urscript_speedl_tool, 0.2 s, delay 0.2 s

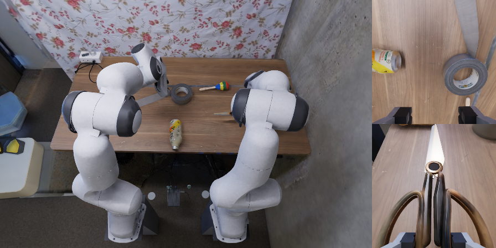R 350 1047 668, -46 89 -2, -2 1 100, 30. L -87 929 764, 39 92 3, -9 0 100, 42. Camera 1163, 1 87 50, 100 -1 0

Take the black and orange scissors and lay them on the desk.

speedl(in_tool([-0.090, -0.007, 0.090, 0.00, 0.00, 0.00]), a=5) # right
rq_move(199) # right
speedl(in_tool([0.000, 0.000, 0.000, 0.00, 0.00, 0.00]), a=5) # left
rq_move(119) # left
